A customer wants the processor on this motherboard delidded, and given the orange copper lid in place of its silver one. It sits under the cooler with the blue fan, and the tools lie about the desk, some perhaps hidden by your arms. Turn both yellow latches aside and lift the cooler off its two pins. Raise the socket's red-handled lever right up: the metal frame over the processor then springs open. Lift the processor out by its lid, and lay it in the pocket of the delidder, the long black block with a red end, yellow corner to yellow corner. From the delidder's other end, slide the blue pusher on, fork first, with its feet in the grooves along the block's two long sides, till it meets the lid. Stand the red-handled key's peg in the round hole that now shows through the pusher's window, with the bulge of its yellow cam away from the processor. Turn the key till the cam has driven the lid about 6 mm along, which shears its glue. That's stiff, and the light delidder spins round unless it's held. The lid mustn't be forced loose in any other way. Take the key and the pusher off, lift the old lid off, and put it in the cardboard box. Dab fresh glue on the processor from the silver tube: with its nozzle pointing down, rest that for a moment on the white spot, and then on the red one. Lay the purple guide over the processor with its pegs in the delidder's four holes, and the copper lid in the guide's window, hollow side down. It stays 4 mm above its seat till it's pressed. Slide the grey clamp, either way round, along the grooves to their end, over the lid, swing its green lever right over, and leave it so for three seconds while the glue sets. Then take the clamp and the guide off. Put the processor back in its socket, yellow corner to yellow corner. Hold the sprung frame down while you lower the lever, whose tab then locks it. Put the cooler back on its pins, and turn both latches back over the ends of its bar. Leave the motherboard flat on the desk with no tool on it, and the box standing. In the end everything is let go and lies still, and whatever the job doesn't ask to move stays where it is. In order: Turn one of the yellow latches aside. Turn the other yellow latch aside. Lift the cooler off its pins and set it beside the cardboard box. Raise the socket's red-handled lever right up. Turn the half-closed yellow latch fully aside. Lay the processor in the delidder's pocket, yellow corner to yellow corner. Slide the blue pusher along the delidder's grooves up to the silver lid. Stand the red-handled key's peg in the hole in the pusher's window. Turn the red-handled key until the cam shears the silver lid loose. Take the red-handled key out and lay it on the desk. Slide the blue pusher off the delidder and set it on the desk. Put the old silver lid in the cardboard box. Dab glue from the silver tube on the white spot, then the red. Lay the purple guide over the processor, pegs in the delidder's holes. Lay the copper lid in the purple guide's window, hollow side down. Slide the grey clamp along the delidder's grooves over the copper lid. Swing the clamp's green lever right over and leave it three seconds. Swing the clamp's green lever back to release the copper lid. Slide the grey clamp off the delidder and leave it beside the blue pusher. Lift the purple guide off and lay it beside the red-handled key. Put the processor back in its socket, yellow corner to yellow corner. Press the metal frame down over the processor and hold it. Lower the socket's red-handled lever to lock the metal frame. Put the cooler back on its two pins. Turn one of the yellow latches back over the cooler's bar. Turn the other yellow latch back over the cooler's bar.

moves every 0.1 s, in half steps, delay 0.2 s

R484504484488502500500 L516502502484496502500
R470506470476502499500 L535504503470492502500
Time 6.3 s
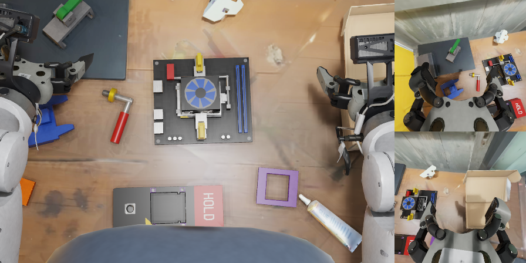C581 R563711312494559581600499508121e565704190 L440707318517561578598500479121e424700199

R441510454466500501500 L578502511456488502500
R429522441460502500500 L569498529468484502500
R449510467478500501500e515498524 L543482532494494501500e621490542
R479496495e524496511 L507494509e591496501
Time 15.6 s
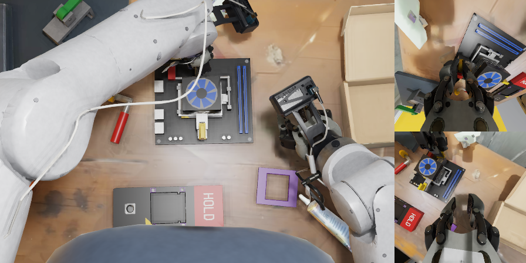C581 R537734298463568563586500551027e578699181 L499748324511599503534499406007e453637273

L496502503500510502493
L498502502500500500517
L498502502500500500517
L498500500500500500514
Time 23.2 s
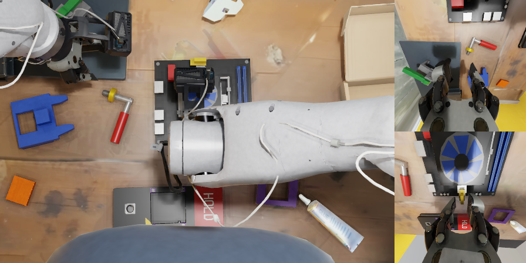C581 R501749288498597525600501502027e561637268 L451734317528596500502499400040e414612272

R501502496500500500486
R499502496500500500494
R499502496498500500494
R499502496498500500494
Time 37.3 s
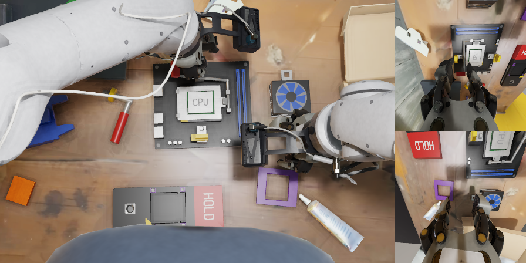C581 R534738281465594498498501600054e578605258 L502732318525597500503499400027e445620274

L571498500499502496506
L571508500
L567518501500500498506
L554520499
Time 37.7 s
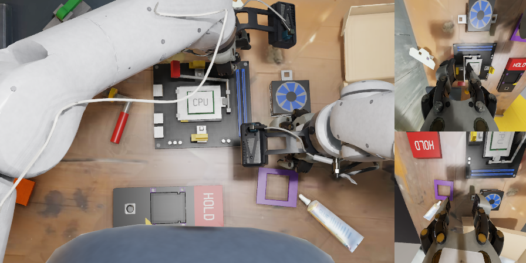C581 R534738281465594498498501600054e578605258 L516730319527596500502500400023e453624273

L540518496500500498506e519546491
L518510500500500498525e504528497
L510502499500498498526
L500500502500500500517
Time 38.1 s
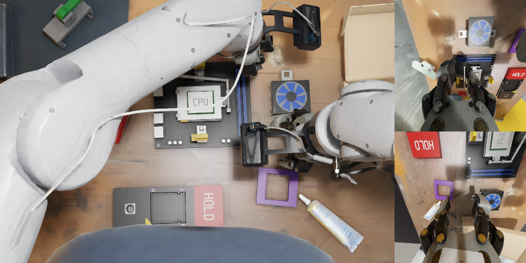C581 R535738281465594498498501600054e578605258 L525733319528596500502500400024e460633271

hold
hold
hold
hold
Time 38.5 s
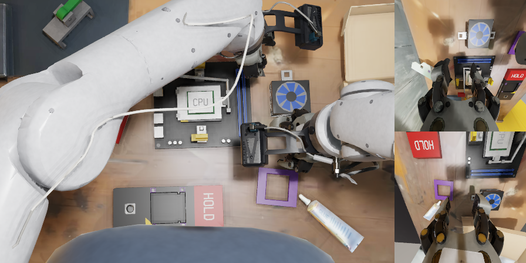C581 R535738281465594498498501600054e578605258 L526733319528596500503499400044e460634271

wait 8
L496480501
L492460499
L462448503
L436450503502498502500
L397480502501498506500
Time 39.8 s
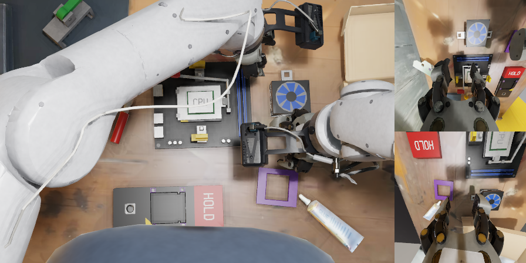C581 R534738281465594498498501600054e578605258 L524729318528596499502499400044e457629272

L377510499e415464514
L366538496499498506500e415486512
L372548496499498506500
L408544495
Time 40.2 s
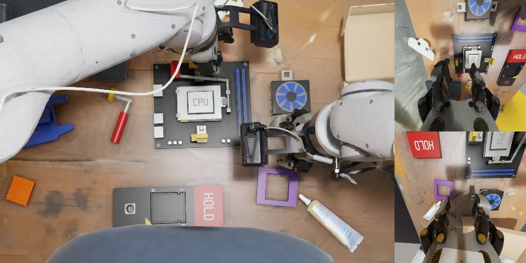C581 R534738281465594498498501600054e578605258 L503727318525597500502500400044e443619275

L441536496
L475518497
L490506499
hold
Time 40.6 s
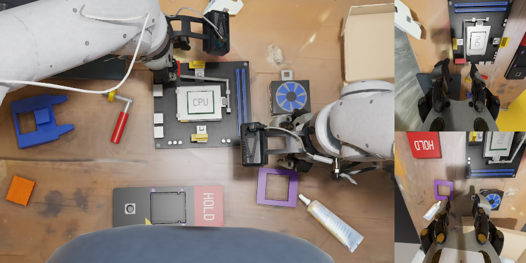C581 R534738281465594498498501600054e578605258 L487735318523597500502499400044e434620275

hold
L504524499
L506546501
L506550497
L504540499
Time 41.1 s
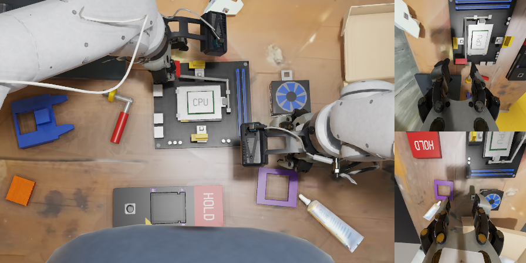C581 R534738281465594498498501600054e578605258 L487738318523597500503500400044e434622276

L502522500
L500508498
L500500502500500502495
L500500502500500502495
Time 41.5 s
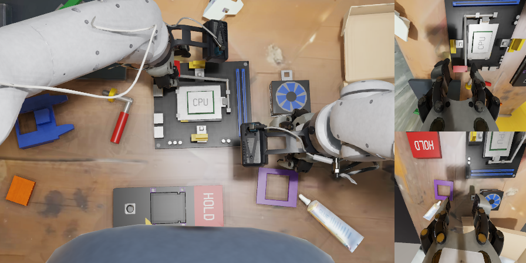C581 R534738281465594498498501600054e578605258 L488745317523597500503499400044e436628276

L500500500500500502492
L500500498500500500492
L500500500500500500492
L498500502500500500492
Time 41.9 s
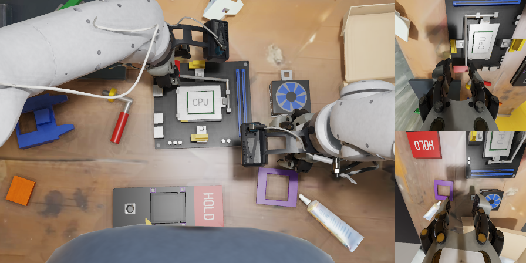C581 R534738281465594498498501600054e578605258 L488745318522597500503499400037e436628276

L498500500500500500492
L500500500500500500495
L500500500500500500495
L498500500500500500506
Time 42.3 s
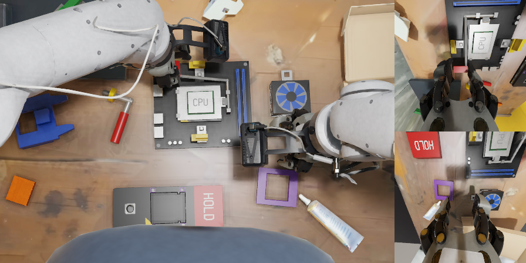C581 R534738281465594498498501600054e578605258 L488745318523597500503499400033e436628276

hold
hold
hold
L508488501
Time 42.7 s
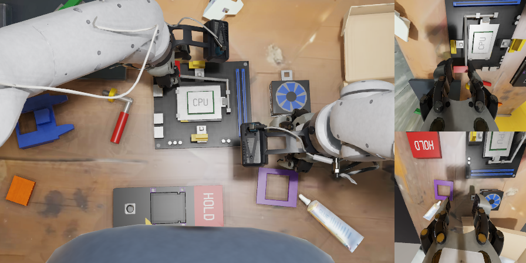C581 R534738281465594498498501600054e578605258 L488745318523597500503499400033e436627276

L516476500
L535456501501500496500
L547446502
L559448504
L565456503499502496500
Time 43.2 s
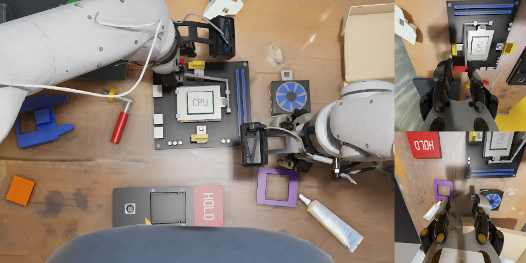C581 R534738281465594498498501600054e578605258 L491739318523597500503499400033e437624276

L573466504
L575474504501500496500
L579486501
L577496499499500496500
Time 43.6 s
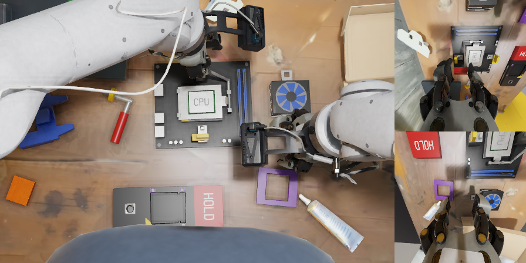C581 R534738281465594498498501600054e578605258 L504731318525597500503499400033e443623275

L576510497
L572520496499500496500
L556524496
L540524494
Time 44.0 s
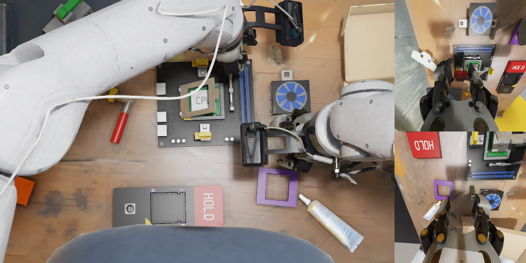C581 R534738281465594498498501600054e578605258 L519730320528596501503500400033e453628273

L519516493498500500514
L503510494498500500512
L499504496500500500508
hold
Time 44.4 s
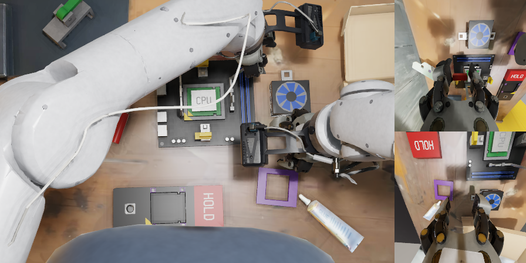C581 R534738281465594498498501600054e578605258 L526733319529596501503500400041e459634271

hold
hold
hold
hold
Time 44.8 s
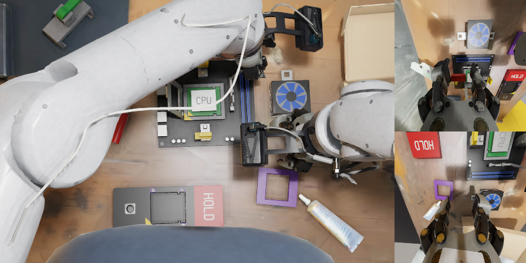C581 R534738281465594498498501600054e578605258 L526734319529596501503500400045e458633271

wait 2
L496482501
L492466499
L476450501
L458446500498500502500
L423478501499500504500
L397514500501500506500
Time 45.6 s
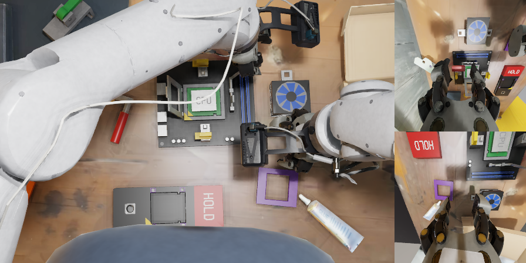C581 R534738281465594498498501600054e578605258 L522727318528596500503500400045e454627273

L386542496499500506500
L393550497499500506500e435506509
L400564496
L410576492496498503500
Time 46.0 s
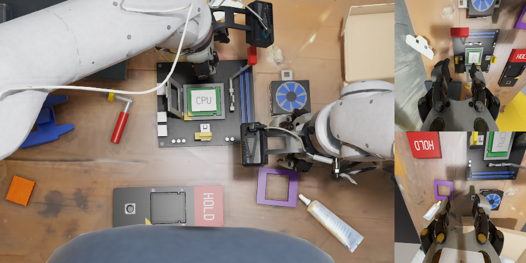C581 R534738281465594498498501600054e578605258 L502730319525597501503500400045e442621275

L436562493
L463544495499500504500
L479524497
L488512498
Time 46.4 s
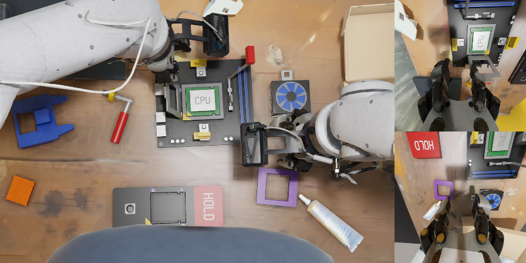C581 R534738281465594498498501600054e578605258 L487741319523597500503500400045e434626276

L496504499
L496504499
L496504499
L496504499
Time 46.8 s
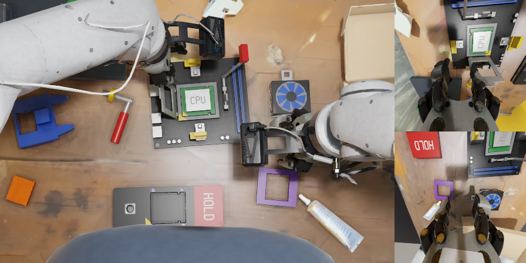C581 R534738281465594498498501600054e578605258 L486743318522598500503500400045e434627276

L496504499
L496504499
L496502499
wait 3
L496512499500496500500
L492522499500494500500
L489534495498494500500
L492540497500494500500
L494546487
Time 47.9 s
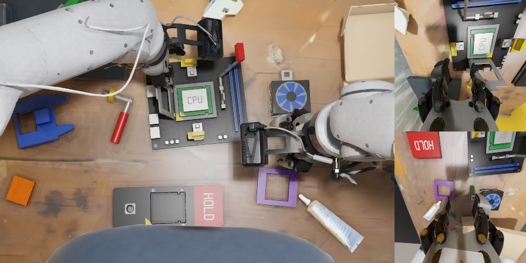C581 R534738281465594498498501600054e578605258 L485746319522598502506500400045e434629276

L505534491
L508516499
L506504497
L504500497498500498495
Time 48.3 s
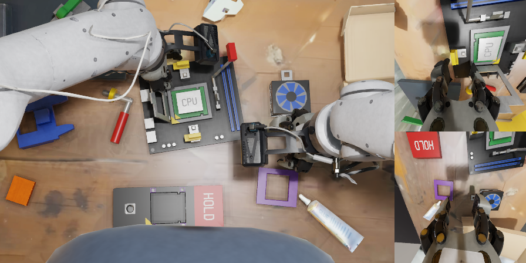C581 R534738281465594498498501600054e578605258 L484753318521598502508500400045e435634276

L504500497498500498495
L504500499500500498492
L504498499500500498492
L504498499500498498492
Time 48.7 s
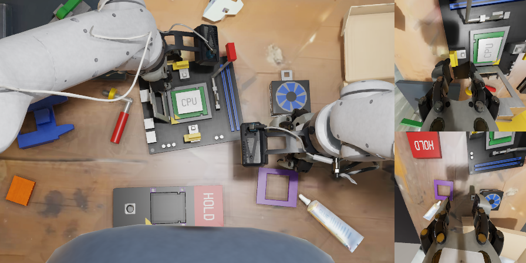C581 R534738281465594498498501600054e578605258 L484754318521598501508500400040e435635276

L506498497500500498492
L506498497500500498492
L506498497498500498492
L507498495498500498492
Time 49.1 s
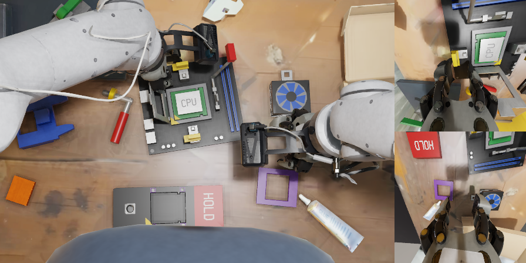C581 R534738281465594498498501600054e578605258 L483753319521598502508500400031e435635276

L507500495500500498492
L509500495500500498492
L509500493498502498492
L509498493498502498492
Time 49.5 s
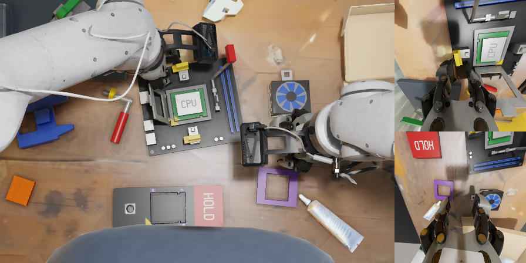C581 R534738281465594498498501600054e578605258 L483753319521598503509501400021e435635276

L509500493498502498492
L509500493498500498493
L509500493498500498495
L509500493498502498495
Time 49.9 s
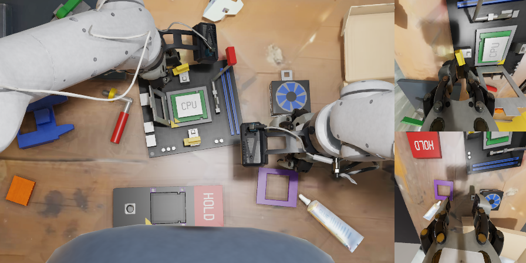C581 R534738281465594498498501600054e578605258 L483753319521598502508501400011e435635276

L511500492498502498495
L511500492498500498495
L511500492
L511500492
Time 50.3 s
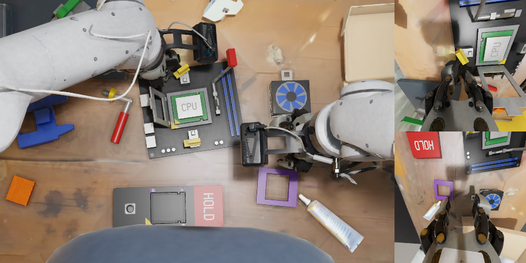C581 R534738281465594498498501600054e578605258 L483753319520598502508500400000e435635276

L511500492
L511500492499502496506
L511500494
L509498493
L509498493
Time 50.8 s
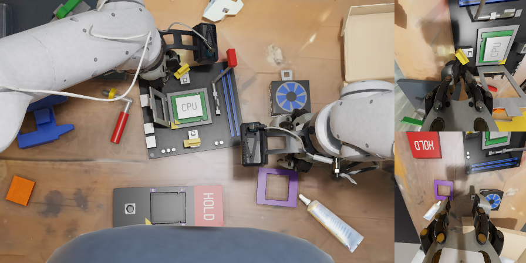C581 R534738281465594498498501600054e578605258 L483753319521598502508501400000e435635276

L509498495
L509498495
L509498495
L509498495
L509498495
L509498495
L508500497
L508500497
L506500499
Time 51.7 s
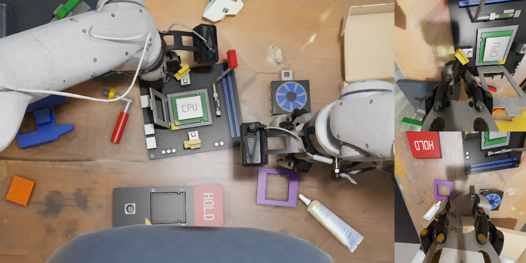C581 R534738281465594498498501600054e578605258 L483753318521598502508500400000e435635276

L506500499
L506500499
L506500499
L506500499
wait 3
L497490508500498500490
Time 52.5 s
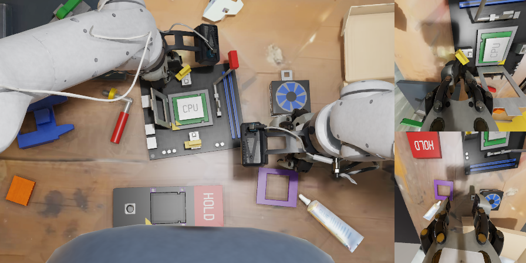C581 R534738281465594498498501600054e578605258 L484753318522598502508500400000e435635276

L493480519500496500500
L491466523504480497500
L491458523505466495500
L499458508505462491500
L505460505505458491500
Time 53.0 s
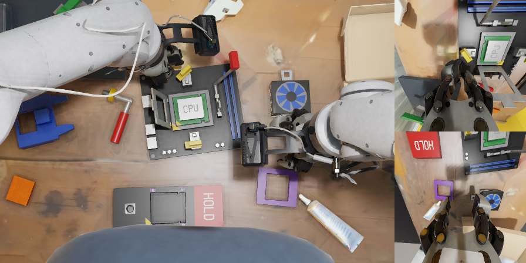C581 R534738281465594498498501600054e578605258 L484749320524597504518500402000e433632276

L517472494505452489500
L529480488507444489500
L528490482503456490526
L522492485503468492526
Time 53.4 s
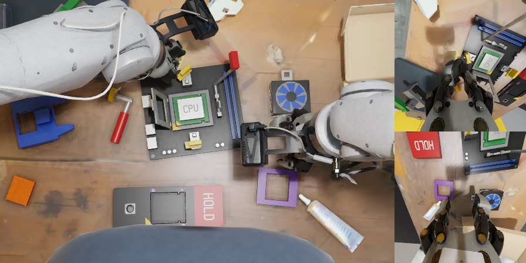C581 R534738281465594498498501600054e578605258 L488743320527595518551501414000e427627276

L505496495502482498519
hold
L493498505
L493498507
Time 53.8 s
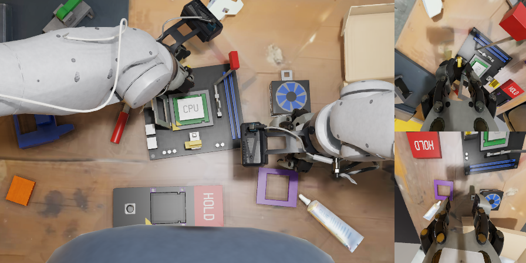C581 R534738281465594498498501600054e578605258 L492742317528593524566499425025e425628276

L493498507
L493498507
L493500505
L493500505
L495500505
L495498505
L494500503
L496500503
L496500503
L494500503
L494500503
L494500503
L496500503
L496500503
L499514504
L501528506
L503532504
L501528504
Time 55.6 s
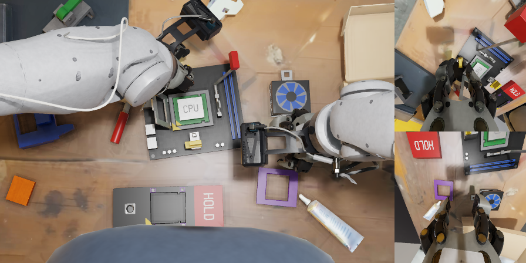C581 R534738281465594498498501600054e578605258 L492744318528593524567500425025e425629276

L499516504
L498504502
L498500502502498500475
L498500502502498500475
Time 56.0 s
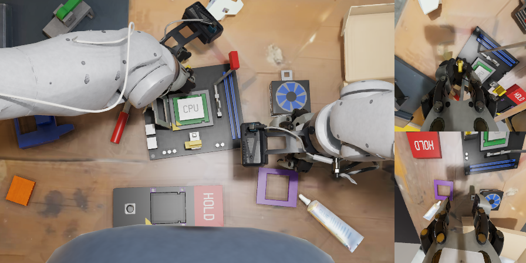C581 R534738281465594498498501600054e578605258 L493748318527593524567500425025e427633276

L498500502500500500487
L498500500500500500493
L498500500500500500493
L498500500500500500493
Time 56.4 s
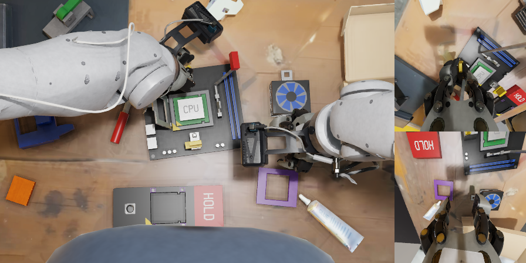C581 R534738281465594498498501600054e578605258 L493748319528593525567500426007e427633276

L505500505500520500493
L512500511500540500493
L512500516500546502493
L511500519502546502493
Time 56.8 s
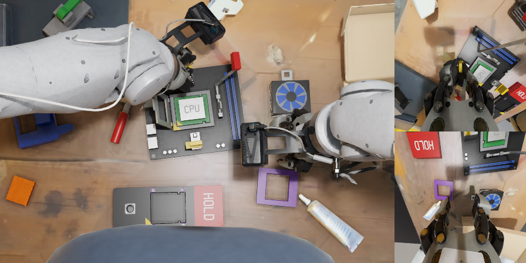C581 R534738281465594498498501600054e578605258 L494748319531593521558499419007e428633276

L511500521502544502493
L511500521502544502493
L513500522504546499493
L513500522504544499493
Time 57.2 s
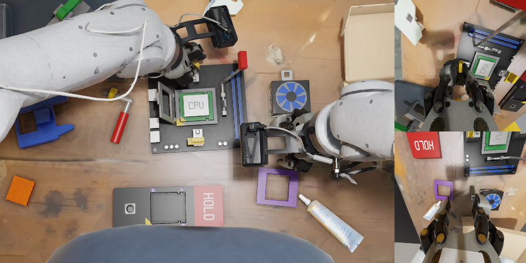C581 R534738281465594498498501600054e578605258 L497748321536593508526498404007e434634276

L506500517502522502493
L502500512
L497500506502500500517
L497500506502500500517
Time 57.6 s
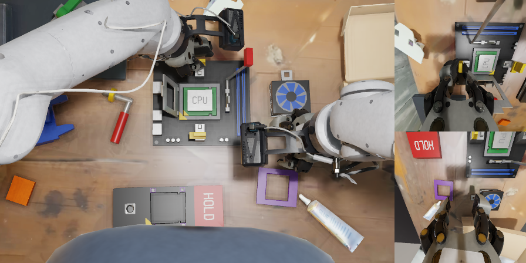C581 R534738281465594498498501600054e578605258 L499748323537593500503499400007e440638275

L497500505502500500514
L497500505
L495500505
L495500505
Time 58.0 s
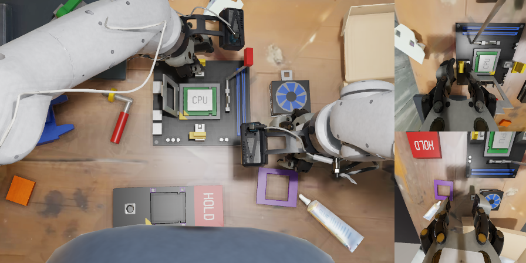C581 R534738281465594498498501600054e578605258 L499748323537593500502499400023e440639275

L496500503
L496500503
L497500505
L497498505
L497498505
L496500503
L497500505
L497498505
L497498505
L496500503
L496500503
L496500503
L496498503
L497498505
L497498505
L497500505
hold
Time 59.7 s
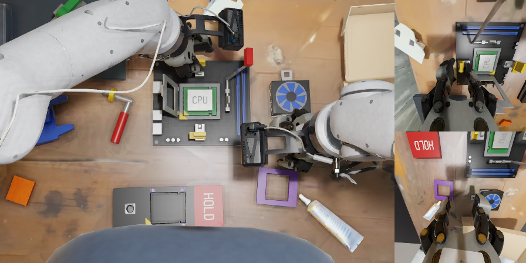C581 R534738281465594498498501600054e578605258 L499748324537593501502500400023e439638275

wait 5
L497470505
L495442511
L474426516500498500500
L451428511500496502500
R473500496 L418444489500492502500
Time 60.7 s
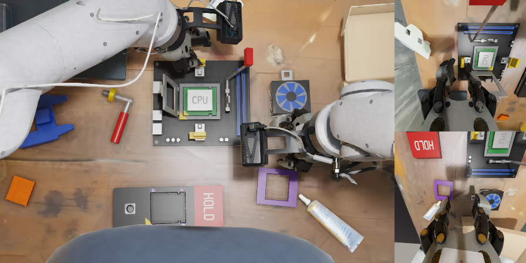C581 R534738281465594498498501600054e577605258 L497741325537593500502499400023e436633276

R448502489 L400458465502490502500
R407504497 L386474451500490502524
R382508510 L390478451498492500524
R381512543502500502500 L388490451498492500515
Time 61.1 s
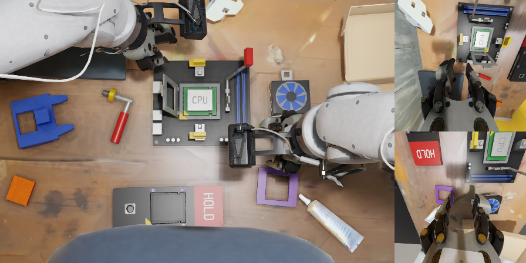C581 R527738280466594499499501600054e574606260 L480731321536593503508500400028e422619274

R394516567 L388496453500492502500
R420520590 L386506451500490502500
R438524606 L388512453500490500500
R467522585 L390524451498490500500
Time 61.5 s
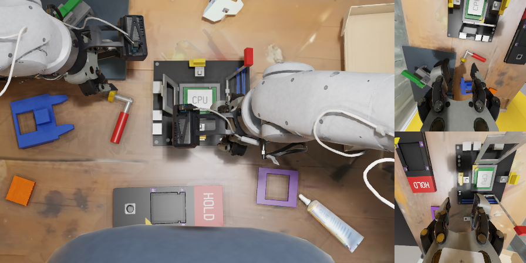C581 R506740291465594499499501600054e562613265 L457730311534594505514500401047e404612267

R486516557 L393530454498490502500
R495510523 L401540457500490502500
R499504508 L410546462500490500500
L435540469498492500500
